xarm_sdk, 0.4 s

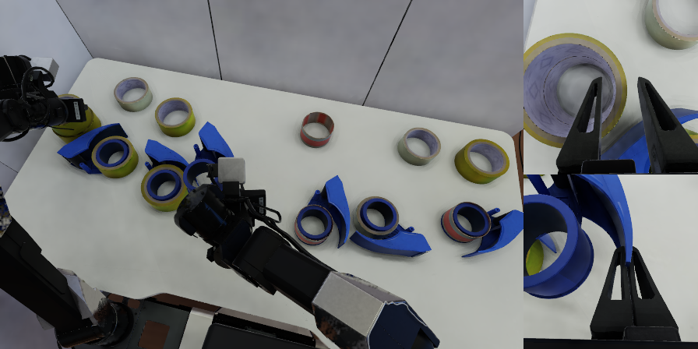R 309 113 122, 81 23 -54, 27 -96 -1, 4. L 418 529 98, 65 16 -74, 22 -97 -1, 30. Camera 77 8 690, 41 10 -91, 23 -97 0
right.set_servo_cartesian([309.2, 112.6, 122.0, -178.9, -57.1, 14.5])
right.set_gripper_position(35)
left.set_servo_cartesian([417.7, 529.0, 98.0, -179.5, -42.2, 12.6])
left.set_gripper_position(264)

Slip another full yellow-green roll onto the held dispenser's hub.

right.set_servo_cartesian([309.5, 112.5, 122.2, -178.9, -57.1, 14.5])
right.set_gripper_position(0)
left.set_servo_cartesian([417.1, 528.3, 77.9, -180.3, -41.7, 13.1])
left.set_gripper_position(258)
